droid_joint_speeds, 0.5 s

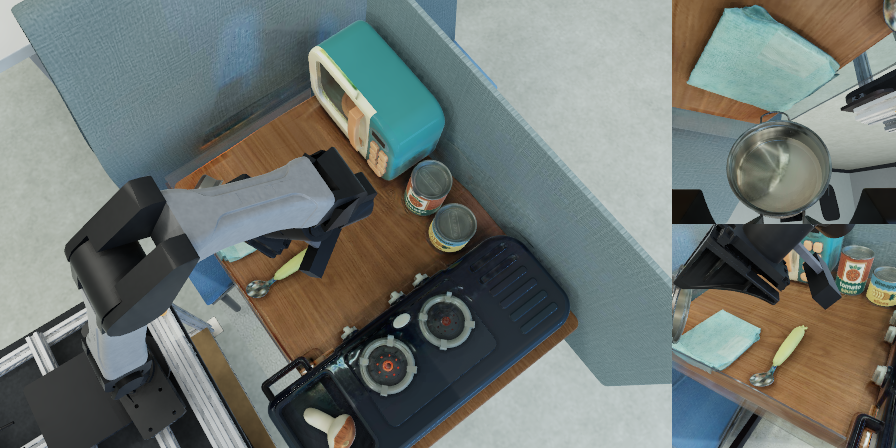R joints -3 113 78 -85 -35 45, 239 110 133, -38 59 -71, -84 -54 1, 30. Camera 226 -214 889, 17 24 -95, 81 -59 0

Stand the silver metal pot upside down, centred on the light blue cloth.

[-0.04, 0.09, 0.13, 0.01, 0.15, -0.06, 0.73]
